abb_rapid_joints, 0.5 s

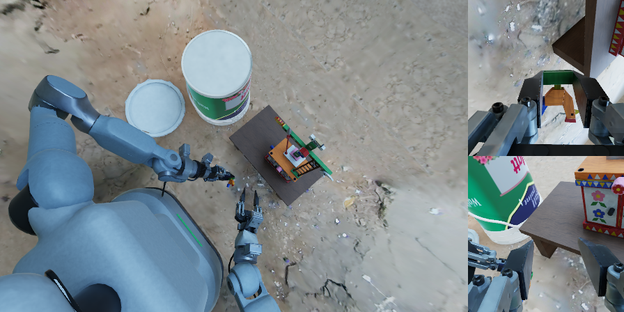R joints -33 25 -67 125 55 15 28, 317 -38 304, 65 62 -45, 58 -78 -24, 42. L joints 48 -30 49 -113 -154 -19 -1, 297 55 186, 47 -58 -67, 72 -18 67, 26. Camera 274 3 1205, 9 11 -99, 77 -64 0
T_ROB_R: MoveAbsJ [-32.6,24.7,-66.9,124.5,54.7,14.9,28.3], vmax, fine, tool0;
T_ROB_R: g_MoveTo 42.4;
T_ROB_L: MoveAbsJ [48.0,-30.1,48.6,-113.3,-154.3,-18.6,-1.2], vmax, fine, tool0;
T_ROB_L: g_MoveTo 25.6;

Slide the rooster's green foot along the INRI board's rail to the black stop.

T_ROB_R: g_MoveTo 41.7;
T_ROB_L: MoveAbsJ [57.2,-35.9,36.4,-115.6,-161.7,-19.0,0.8], vmax, fine, tool0;
T_ROB_L: g_MoveTo 0.0;
